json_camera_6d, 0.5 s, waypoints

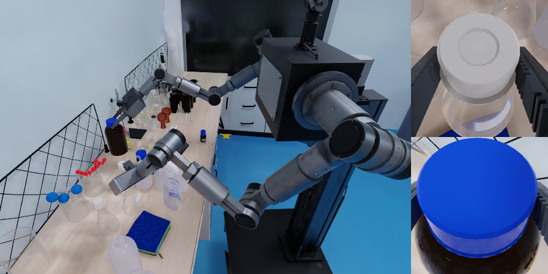R -420 -64 1063, -71 69 10, -39 -51 76, 53. L -271 157 822, -50 34 80, 68 -42 60, 36. Base. Camera 806, 0 -83 -56
{"right": {"position": [-0.420, -0.064, 1.063], "rotation": [-0.578, -0.506, -0.641, -0.394, -0.514, 0.761], "gripper": 0.053}, "left": {"position": [-0.271, 0.157, 0.822], "rotation": [-0.536, -0.844, 0.024, 0.682, -0.417, 0.601], "gripper": 0.036}, "base": [0.000, 0.000, 0.000]}

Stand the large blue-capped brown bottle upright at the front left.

{"right": {"position": [-0.318, -0.119, 1.042], "rotation": [-0.522, -0.449, -0.725, -0.558, -0.463, 0.688], "gripper": 0.011}, "left": {"position": [-0.231, 0.178, 0.781], "rotation": [-0.541, -0.840, 0.031, 0.681, -0.416, 0.602], "gripper": 0.000}, "base": [0.000, 0.000, 0.000]}
